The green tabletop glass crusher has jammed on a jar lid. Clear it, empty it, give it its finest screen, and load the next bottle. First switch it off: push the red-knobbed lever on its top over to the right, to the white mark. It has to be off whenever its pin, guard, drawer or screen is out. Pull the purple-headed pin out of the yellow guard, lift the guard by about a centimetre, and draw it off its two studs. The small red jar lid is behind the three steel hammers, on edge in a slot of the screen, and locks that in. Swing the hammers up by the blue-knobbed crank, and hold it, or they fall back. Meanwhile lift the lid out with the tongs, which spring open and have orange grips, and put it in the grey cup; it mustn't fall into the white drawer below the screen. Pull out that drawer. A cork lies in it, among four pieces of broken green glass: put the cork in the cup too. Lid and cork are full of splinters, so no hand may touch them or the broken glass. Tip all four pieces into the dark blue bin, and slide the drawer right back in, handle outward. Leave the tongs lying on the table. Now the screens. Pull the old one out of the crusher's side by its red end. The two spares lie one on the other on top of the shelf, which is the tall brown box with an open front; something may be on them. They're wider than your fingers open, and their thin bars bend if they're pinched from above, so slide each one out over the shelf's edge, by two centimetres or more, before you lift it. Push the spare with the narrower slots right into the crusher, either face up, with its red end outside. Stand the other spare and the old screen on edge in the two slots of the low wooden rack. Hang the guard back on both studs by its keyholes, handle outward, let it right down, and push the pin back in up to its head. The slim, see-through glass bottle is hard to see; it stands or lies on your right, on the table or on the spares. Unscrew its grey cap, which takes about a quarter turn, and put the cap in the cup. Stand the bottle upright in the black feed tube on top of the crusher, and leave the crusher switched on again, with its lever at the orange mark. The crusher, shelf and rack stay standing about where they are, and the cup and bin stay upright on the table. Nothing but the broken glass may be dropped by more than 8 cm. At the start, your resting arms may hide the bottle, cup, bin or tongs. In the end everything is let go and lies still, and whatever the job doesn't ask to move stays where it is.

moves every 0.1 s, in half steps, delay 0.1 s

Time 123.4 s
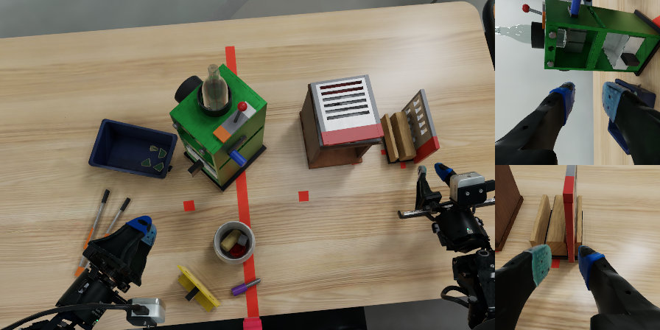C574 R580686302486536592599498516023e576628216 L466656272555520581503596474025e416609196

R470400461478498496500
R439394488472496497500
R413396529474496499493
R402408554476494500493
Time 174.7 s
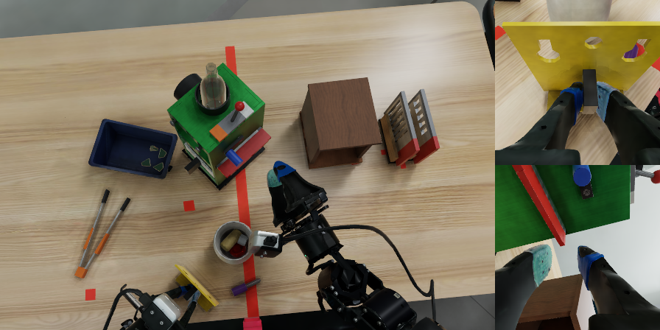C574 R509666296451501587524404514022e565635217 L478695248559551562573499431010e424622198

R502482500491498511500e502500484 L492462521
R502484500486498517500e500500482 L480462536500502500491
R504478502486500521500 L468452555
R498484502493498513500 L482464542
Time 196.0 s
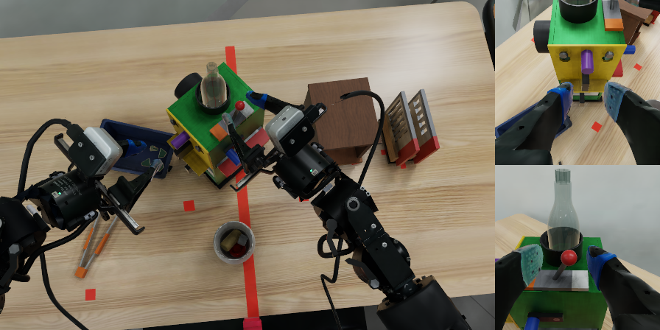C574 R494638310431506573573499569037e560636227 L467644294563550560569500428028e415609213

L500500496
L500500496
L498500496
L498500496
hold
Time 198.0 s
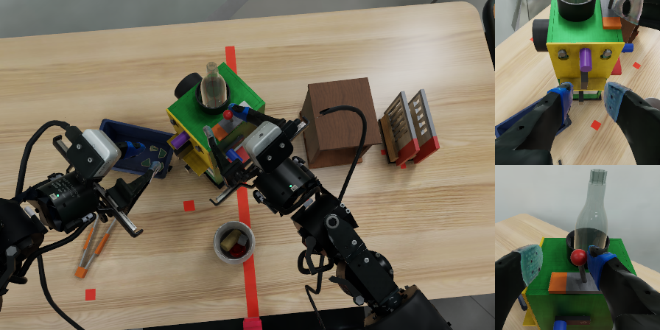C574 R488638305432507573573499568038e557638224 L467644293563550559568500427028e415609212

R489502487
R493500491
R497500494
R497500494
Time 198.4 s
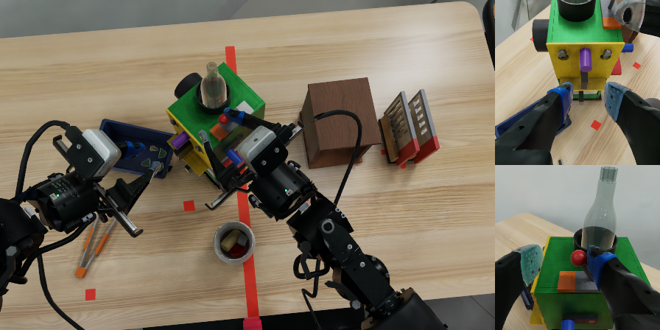C574 R487638304432507573573499568038e556638224 L467644293563550559568500427028e415609212

R497500494
R497500494
R496500496
R498500496
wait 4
R506500501
R514500505
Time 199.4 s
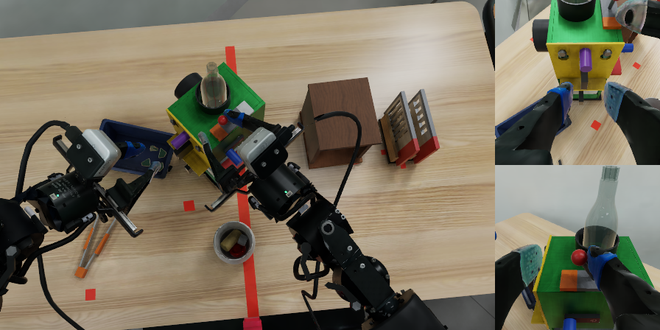C574 R487638304432507573573500568038e557638223 L467644293563550559568500427028e415609212

R527500493
R538500482
R543500474
R542498478
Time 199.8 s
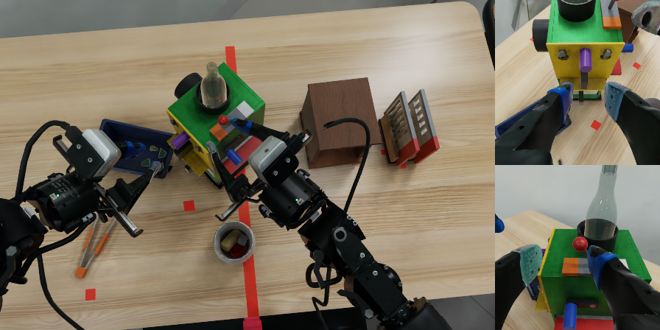C574 R490639300430508571571500570039e560637220 L467644293563550559568500427028e415609212

R540496486
R533496489
R526496497
R524498499
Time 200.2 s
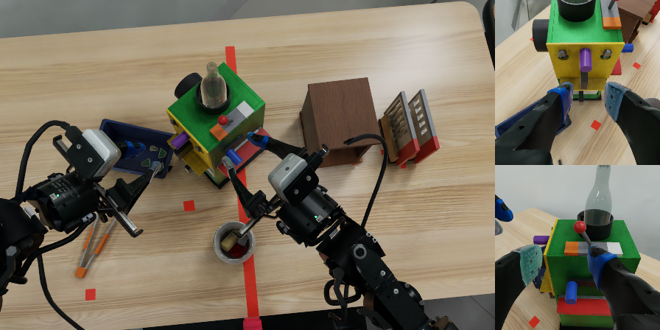C574 R495639295430508571571500571039e565635215 L467644293563550559568500427028e415609212

R522496500
R522498498
R522496500
R522498500
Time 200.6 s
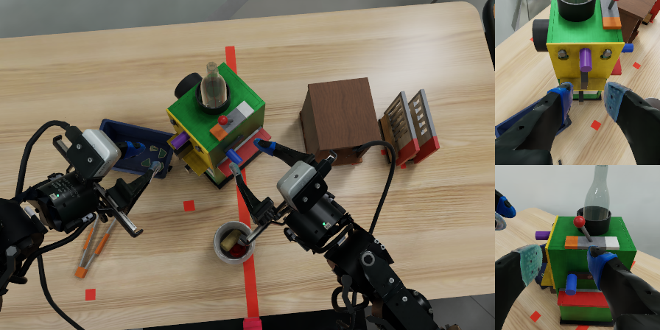C574 R497639293430508571571501571039e567634213 L467644293563550559568500427028e415609212

R522496500
R518498504
R513496507
R511496509
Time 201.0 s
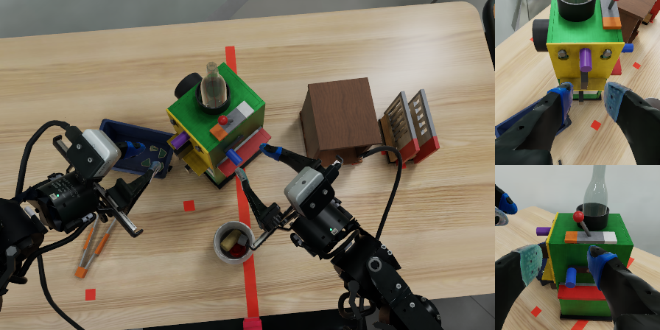C574 R499639292430508571571501571039e569633211 L467644293563550559568500427028e415609212

R511496509
R511498511
R511498511
R507498509
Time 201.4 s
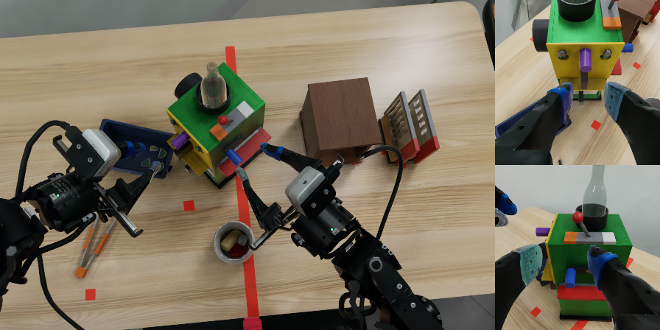C574 R499639292430508571571501570039e569633211 L467644293563550559568500427028e415609212

R506498505
R504498504
hold
hold
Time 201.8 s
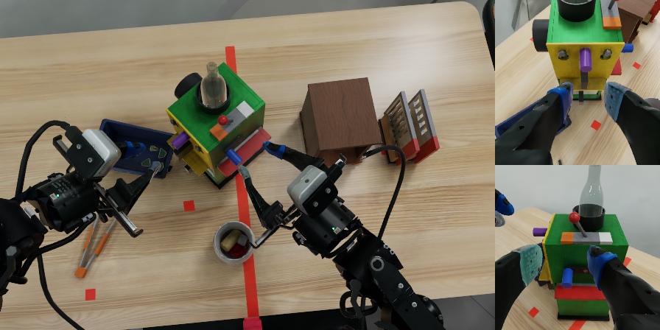C574 R500639292431508572572500570039e569633211 L467644293563550559568500427028e415609212

hold
hold
hold
hold
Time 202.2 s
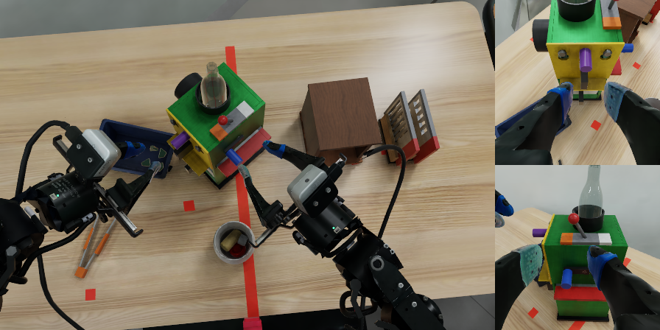C574 R500638292431507572572500570039e569633211 L467644293563550559568500427028e415609212

hold
hold
hold
hold
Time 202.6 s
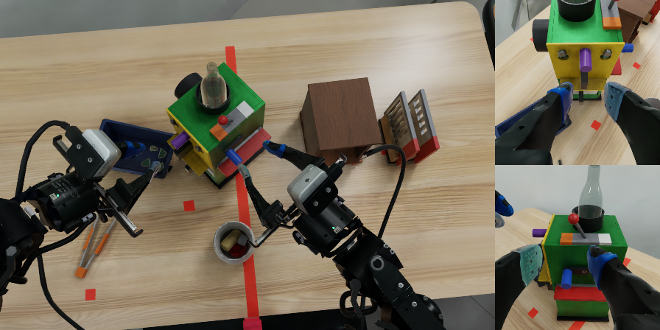C574 R500638293431507572572500570039e569633211 L467644293563550559568500427028e415609212

hold
hold
hold
hold
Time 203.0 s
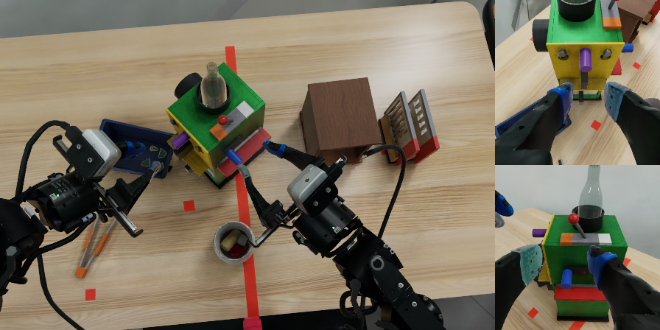C574 R500638293431507572572500570038e569633211 L467644293563550559568500427028e415609212

done
